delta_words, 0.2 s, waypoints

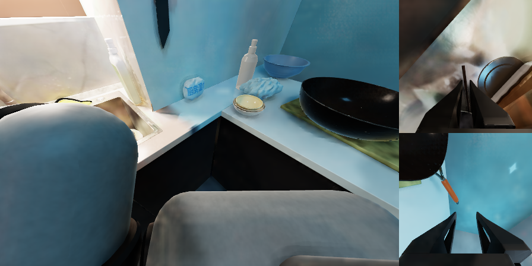R 596 75 157, 86 13 50, 4 -98 19, 41. L -560 506 275, 7 98 18, 100 -8 3, 14. Base. Camera 311, 0 72 70, 100 0 0

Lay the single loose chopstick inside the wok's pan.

R right 0 tipaway 0 open 1 L down 1 close 6 B500500500
